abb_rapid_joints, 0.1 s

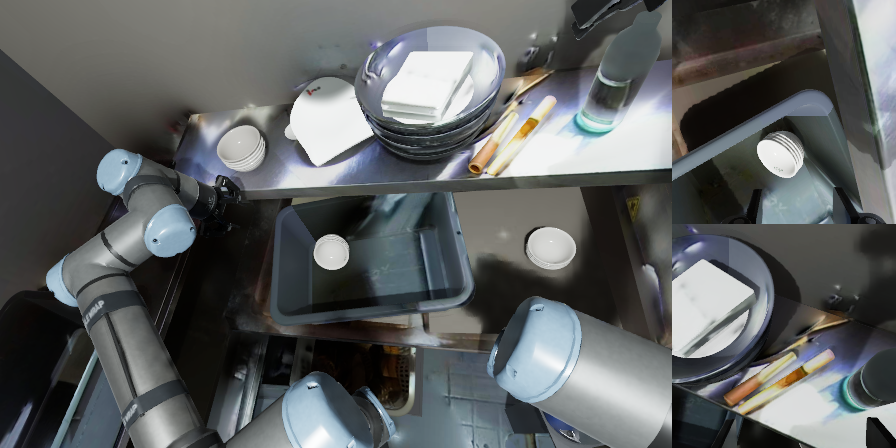R joints 47 -100 42 -52 -67 -43, 389 -349 731, 50 5 -86, 6 -100 -3, 87. L joints -66 -86 -85 -91 74 -31, 533 318 425, 25 -19 -95, 77 -56 31, 51. Camera 6 -3 1062, 54 12 -83, -19 -95 -26
T_ROB_R: MoveAbsJ [46.6,-100.2,41.8,-52.3,-67.5,-42.7], vmax, fine, tool0;
T_ROB_R: g_MoveTo 87.2;
T_ROB_L: MoveAbsJ [-65.6,-85.5,-84.7,-91.3,73.6,-30.7], vmax, fine, tool0;
T_ROB_L: g_MoveTo 51.4;

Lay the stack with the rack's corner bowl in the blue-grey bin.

T_ROB_L: MoveAbsJ [-62.2,-96.7,-60.3,-107.3,65.9,-18.5], vmax, fine, tool0;
T_ROB_L: g_MoveTo 51.3;
